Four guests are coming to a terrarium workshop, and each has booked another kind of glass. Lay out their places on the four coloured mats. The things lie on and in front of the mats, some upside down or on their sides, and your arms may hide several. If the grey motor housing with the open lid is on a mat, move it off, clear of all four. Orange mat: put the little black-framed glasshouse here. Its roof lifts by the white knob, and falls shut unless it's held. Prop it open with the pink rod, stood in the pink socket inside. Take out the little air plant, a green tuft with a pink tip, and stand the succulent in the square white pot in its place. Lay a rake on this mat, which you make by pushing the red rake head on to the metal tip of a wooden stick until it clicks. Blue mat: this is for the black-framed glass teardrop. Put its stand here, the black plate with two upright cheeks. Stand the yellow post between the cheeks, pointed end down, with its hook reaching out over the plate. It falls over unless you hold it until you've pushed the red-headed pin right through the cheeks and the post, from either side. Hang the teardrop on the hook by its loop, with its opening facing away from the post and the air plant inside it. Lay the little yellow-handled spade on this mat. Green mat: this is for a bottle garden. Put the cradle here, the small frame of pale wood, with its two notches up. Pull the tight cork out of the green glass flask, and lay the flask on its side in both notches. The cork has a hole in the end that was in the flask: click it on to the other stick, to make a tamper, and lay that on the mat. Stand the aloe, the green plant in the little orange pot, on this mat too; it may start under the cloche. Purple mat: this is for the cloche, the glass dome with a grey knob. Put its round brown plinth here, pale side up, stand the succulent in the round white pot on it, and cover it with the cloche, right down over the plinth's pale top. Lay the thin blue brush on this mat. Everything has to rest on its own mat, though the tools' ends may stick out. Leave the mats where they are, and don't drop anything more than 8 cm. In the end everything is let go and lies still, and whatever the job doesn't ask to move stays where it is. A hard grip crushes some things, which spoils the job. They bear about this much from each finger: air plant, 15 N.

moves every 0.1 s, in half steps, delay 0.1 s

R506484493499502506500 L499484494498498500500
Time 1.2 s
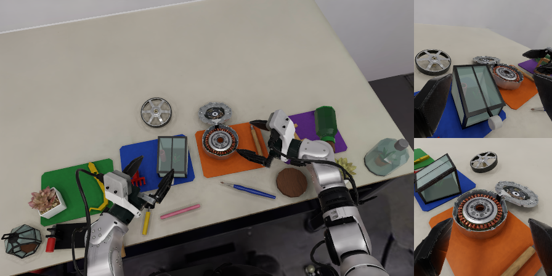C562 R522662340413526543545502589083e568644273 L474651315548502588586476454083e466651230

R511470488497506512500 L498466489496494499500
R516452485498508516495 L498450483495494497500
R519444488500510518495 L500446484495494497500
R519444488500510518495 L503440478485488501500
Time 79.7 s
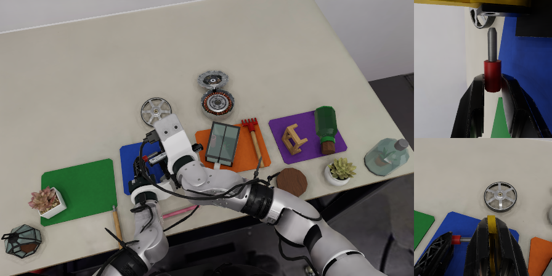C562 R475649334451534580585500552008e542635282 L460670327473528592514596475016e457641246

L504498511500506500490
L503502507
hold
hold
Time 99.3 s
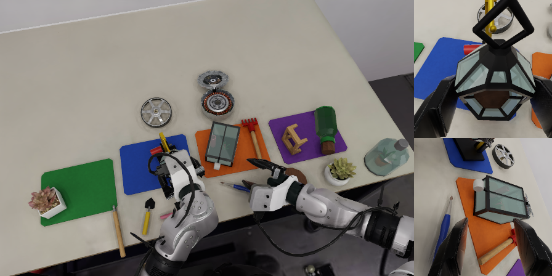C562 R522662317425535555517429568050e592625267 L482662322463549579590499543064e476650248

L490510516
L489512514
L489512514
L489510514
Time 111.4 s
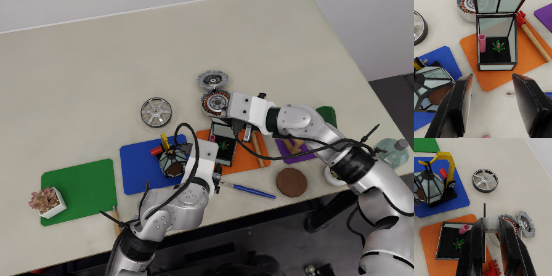C562 R508637341420546539521460589017e575619286 L504655319522564574596499472041e467640258

R510492527491502504500 L525522526496514501500
R510492529491502504500 L522520530498512502500
R509494525493502505500 L517514526498510502500
R507494516 L513508524500506502500
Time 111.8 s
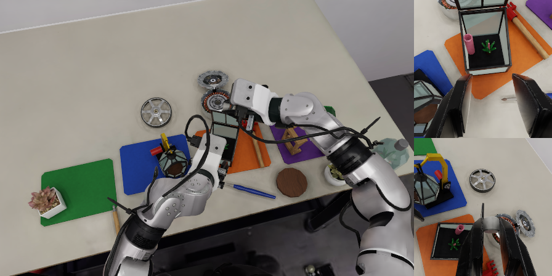C562 R509636345419546537522465591017e572618288 L507659323527567569594499465041e468638261

R504496509 L510506519
R503496505 L508504518
R503496505 L506502518
R503496503 L508500520
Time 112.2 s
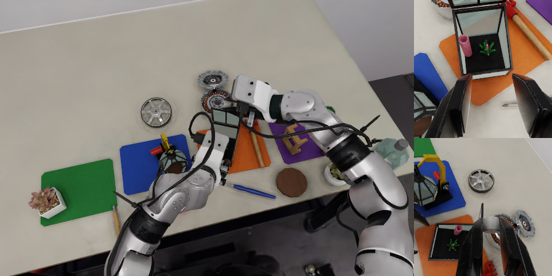C562 R509636345419546536522466591017e571618288 L508662325527568568593499464041e469637262

R503496503 L508500518
R503496503 L507496516
R503498503 L504494511
R503498503 L504490509
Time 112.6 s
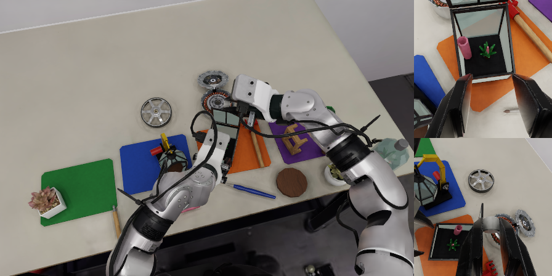C562 R510636345419546537522466591017e571618288 L509663326527568568593499464041e469637263

R502498502 L505488507
L505488507
L505488507
L503490505
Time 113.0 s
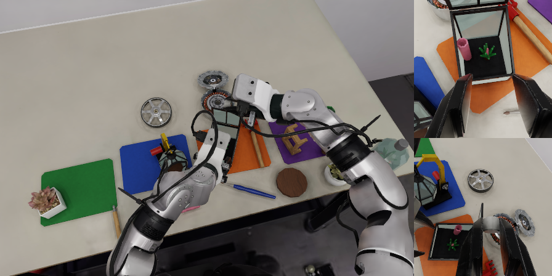C562 R510636345419546537522466591017e571618288 L509663327528567569593499464041e469637263

L499494504
L500496502
hold
hold
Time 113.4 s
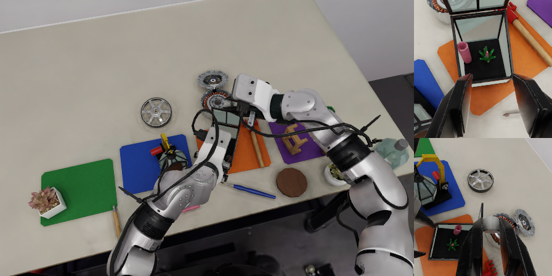C562 R510636345419546537523466591017e571618288 L509662328527567569593499464040e470636264

hold
L504510511500500500495
L505522524500500500495
L505532532500500500495
L505536534500502502495
L506532528500502502495
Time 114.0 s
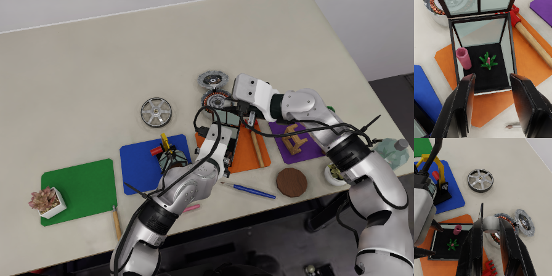C562 R510636345419546537523466591017e571618288 L511666333528567569593499463032e472635266

L505528524500500502495
L503526521
L503522521
L504522519
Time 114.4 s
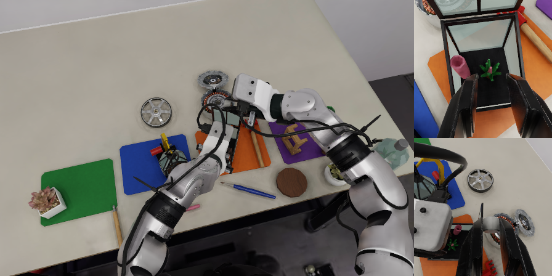C562 R510636345419546537523466591017e571618288 L512670337528567569593499463029e476634268

L504522519
L501516513
L499508506
L500504500502500502495
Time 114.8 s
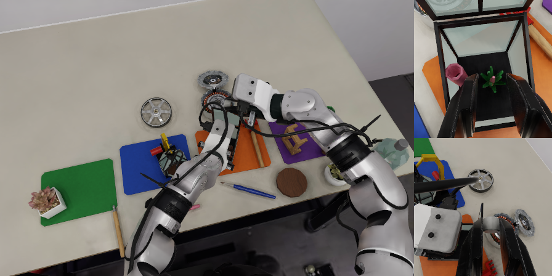C562 R510636345419546537523466591017e571618288 L512672339528567569593499464029e478633269

L502502500502502502495
L502500500502502500495
L500502498500502500495
L498502498500500500495
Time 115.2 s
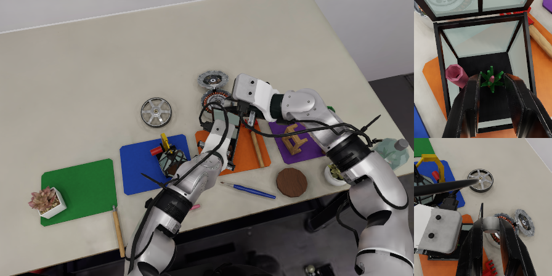C562 R510636345419546537523466591017e571618288 L512672339528567569593499463023e478633269

L500502498500500500495
L500502498500500500495
L500502500500500500495
L498494498500500500508
